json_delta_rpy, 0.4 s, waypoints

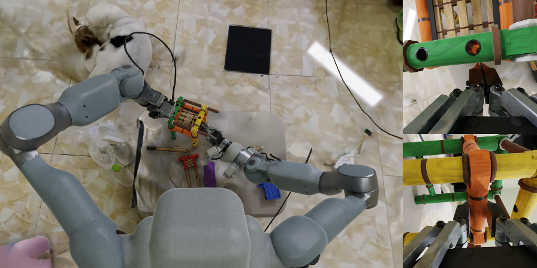R 483 6 125, 66 75 5, -2 -5 100, 20. L 505 105 123, 0 -37 -93, -87 46 -18, 2. Camera -4 -2 1285, 35 -1 -94, -1 -100 0

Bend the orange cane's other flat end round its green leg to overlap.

{"right": {"position": {"x": 0.1, "y": -0.2, "z": -0.3}, "rotation": {"roll": -0.1, "pitch": 0.2, "yaw": 0.0}, "grip": 0.08}, "left": {"position": {"x": -0.6, "y": -1.6, "z": 1.9}, "rotation": {"roll": -0.3, "pitch": 0.0, "yaw": -0.1}}}
